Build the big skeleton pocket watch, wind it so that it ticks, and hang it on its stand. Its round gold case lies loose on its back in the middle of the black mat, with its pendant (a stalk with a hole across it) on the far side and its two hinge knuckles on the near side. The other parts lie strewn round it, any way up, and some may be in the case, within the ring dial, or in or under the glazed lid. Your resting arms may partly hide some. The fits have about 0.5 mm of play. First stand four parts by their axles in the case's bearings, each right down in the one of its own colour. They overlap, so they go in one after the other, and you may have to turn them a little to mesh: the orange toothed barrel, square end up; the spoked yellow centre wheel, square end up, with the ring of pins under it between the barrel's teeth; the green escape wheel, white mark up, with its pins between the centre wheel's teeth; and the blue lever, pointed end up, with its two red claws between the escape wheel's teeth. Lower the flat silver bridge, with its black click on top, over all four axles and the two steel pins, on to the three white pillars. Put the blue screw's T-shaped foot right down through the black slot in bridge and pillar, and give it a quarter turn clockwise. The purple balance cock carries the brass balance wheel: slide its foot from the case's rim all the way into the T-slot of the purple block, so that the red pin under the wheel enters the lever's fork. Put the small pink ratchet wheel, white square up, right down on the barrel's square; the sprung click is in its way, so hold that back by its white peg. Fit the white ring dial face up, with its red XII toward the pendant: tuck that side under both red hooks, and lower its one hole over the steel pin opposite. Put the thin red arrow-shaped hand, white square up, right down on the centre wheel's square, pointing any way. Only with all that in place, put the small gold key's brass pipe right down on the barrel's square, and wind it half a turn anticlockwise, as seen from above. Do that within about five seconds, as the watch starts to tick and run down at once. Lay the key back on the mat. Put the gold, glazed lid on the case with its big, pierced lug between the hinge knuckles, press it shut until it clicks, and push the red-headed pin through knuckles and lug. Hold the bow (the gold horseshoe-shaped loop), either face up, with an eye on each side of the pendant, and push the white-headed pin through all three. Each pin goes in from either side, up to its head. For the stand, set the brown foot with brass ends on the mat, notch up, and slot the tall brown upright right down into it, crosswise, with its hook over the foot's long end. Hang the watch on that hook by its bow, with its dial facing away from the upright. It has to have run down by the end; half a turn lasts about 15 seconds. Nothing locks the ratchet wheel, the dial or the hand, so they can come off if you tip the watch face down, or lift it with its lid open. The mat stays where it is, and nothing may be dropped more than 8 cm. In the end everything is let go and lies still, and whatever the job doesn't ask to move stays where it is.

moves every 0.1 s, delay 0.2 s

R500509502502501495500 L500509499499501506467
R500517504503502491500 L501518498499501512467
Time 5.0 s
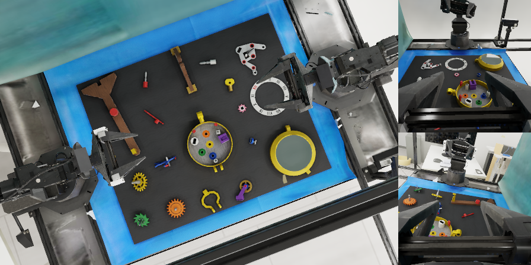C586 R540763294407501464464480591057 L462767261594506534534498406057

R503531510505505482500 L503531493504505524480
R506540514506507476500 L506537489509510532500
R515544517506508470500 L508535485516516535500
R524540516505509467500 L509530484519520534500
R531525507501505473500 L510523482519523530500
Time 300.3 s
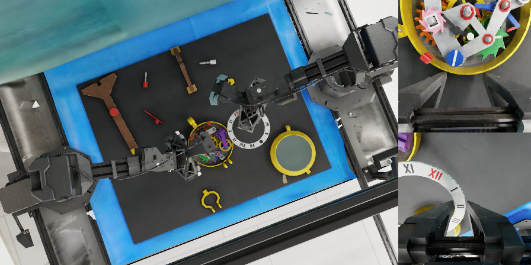C586 R541811291511599497531499595015 L491830257522597512548500412050

R452494480 L465460495503503492500
R439500473 L461450498505504486500
R440509472 L456447501507505481500
R446516474 L450450503508505478500
R463517480 L444459504509504476500
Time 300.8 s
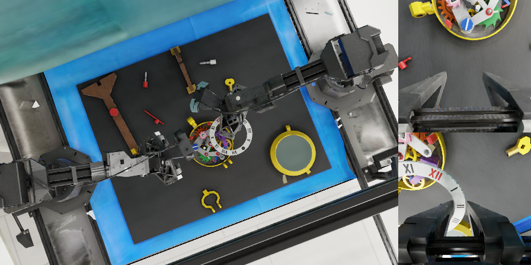C586 R525812284511599497531499595015 L478812256535592516546498411050

R477516486 L440466503511504475500
R490509492500500501490 L444479501511503478500
R497503496 L449489499511503481500
R500498496 L463498498507502489500
R499496496 L474502497503501494500
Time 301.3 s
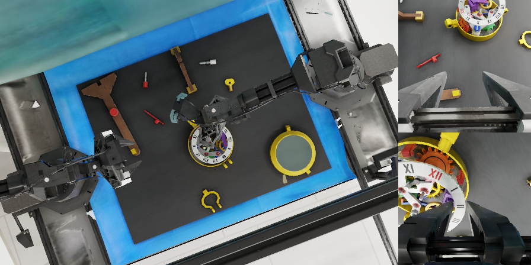C586 R514820279512599498531498595015 L454792257569566528539498408050

R500496497 L488502497
R500496497 L497502498499500501500
R500496497 L502504499
R500496497 L503506499498501503500
R500496497 L503506498498501503500
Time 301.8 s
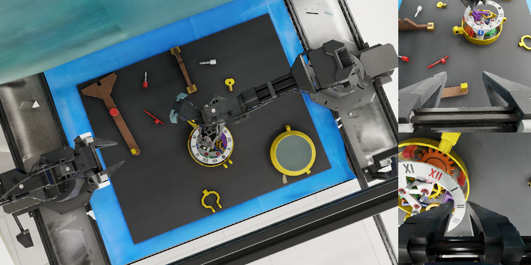C586 R514820279511599498531499595015 L445788257577555532538500408050

R500496498 L503507499498501504500
R499496499 L503506499498501503500
R500497499 L503506499498501503500
R500497499 L502504500
R499497500 L501503501
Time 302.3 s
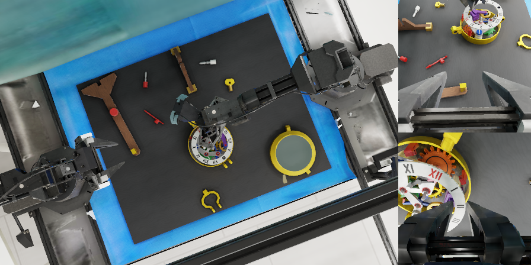C586 R514820278511599498531499595015 L445789256577556530537499407050

R500497499
R499497500
hold
hold
hold
